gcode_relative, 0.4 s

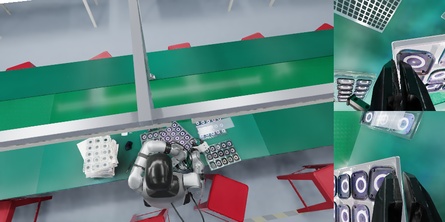R 263 -215 72, 70 -17 -70, -68 -48 -56, 8. L 194 -131 77, 26 -20 -94, 81 58 10, 4. Camera -83 -34 1235, 47 0 -88, -4 -100 -2

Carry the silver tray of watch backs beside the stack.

T1 G91 G1 X-0.8 Y-3.3 Z0.3 A-0.2 B0.0 C-3.4 S0.0
T2 G91 G1 X5.0 Y0.4 Z0.0 A-0.4 B0.1 C-3.2 S0.0
